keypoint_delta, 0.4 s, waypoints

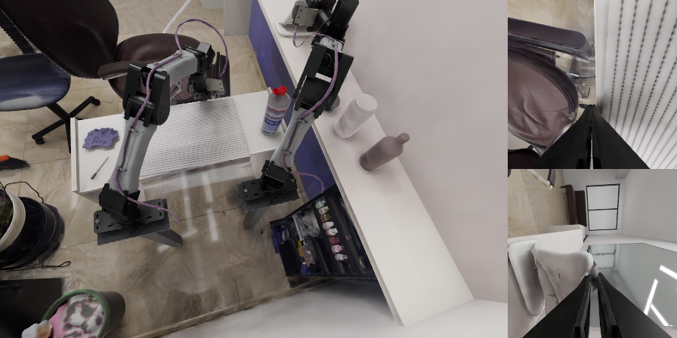R 246 438 827, -37 -1 93, 3 -100 0, 9. L -123 769 649, 2 98 19, 27 18 -95, 0. Camera 780, 12 91 39, 99 -13 0

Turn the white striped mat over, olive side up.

R509543415507597466504618484 L500501500500499500500499500
